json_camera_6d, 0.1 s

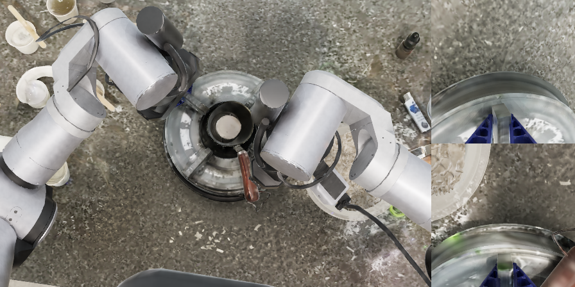R 94 36 960, 0 25 97, -67 72 -18, 12. L -54 -83 991, 16 6 98, 61 -79 -5, 16. Camera 1048, 0 -25 -97
{"right": {"position": [0.094, 0.036, 0.960], "rotation": [0.744, 0.647, -0.169, -0.669, 0.721, -0.182], "gripper": 0.012}, "left": {"position": [-0.054, -0.083, 0.991], "rotation": [-0.776, -0.608, 0.166, 0.609, -0.791, -0.055], "gripper": 0.016}}

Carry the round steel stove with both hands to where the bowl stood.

{"right": {"position": [0.085, 0.081, 0.950], "rotation": [0.772, 0.616, -0.158, -0.635, 0.747, -0.195], "gripper": 0.000}, "left": {"position": [-0.066, -0.034, 0.978], "rotation": [-0.787, -0.598, 0.156, 0.597, -0.800, -0.057], "gripper": 0.000}}
